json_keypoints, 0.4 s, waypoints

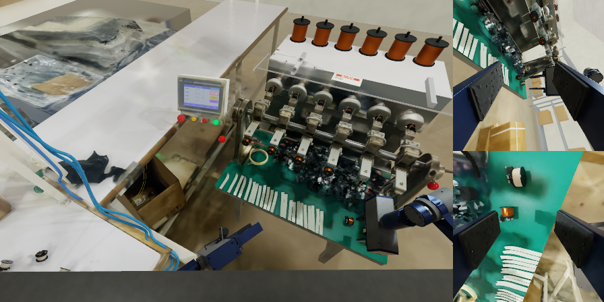R 396 -456 94, 24 -13 -96, -94 22 -27, 62. L 366 -70 193, 56 -82 -9, -30 -30 90, 56. Base. Camera 119 -2 849, 65 1 -76, 0 -100 -2
{"right": {"points": [366.4, -440.4, 209.7, 434.0, -465.0, 105.3, 357.2, -447.4, 83.5]}, "left": {"points": [299.1, 29.1, 203.6, 354.6, -81.4, 227.0, 377.6, -58.4, 158.5]}, "base": [0.0, 0.0, 0.000]}

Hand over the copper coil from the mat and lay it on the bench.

{"right": {"points": [402.6, -457.0, 187.2, 461.1, -478.7, 77.3, 385.2, -461.0, 62.1]}, "left": {"points": [299.2, 29.2, 203.6, 354.6, -81.4, 226.9, 377.6, -58.3, 158.6]}, "base": [0.1, 0.0, 0.001]}
